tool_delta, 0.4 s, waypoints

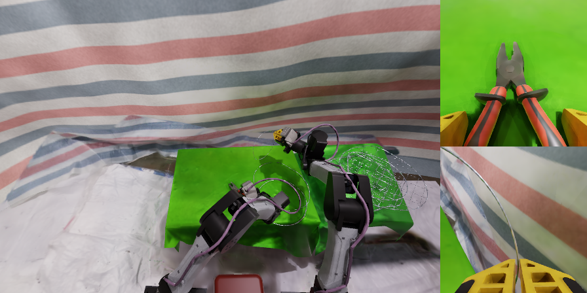R 245 598 634, -72 2 69, 56 -58 59, 3. L 89 791 431, -47 50 73, 83 -1 55, 76. Camera 790, -1 73 68, 100 1 0

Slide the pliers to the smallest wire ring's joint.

R500500500500500500497 L498499501500500501435
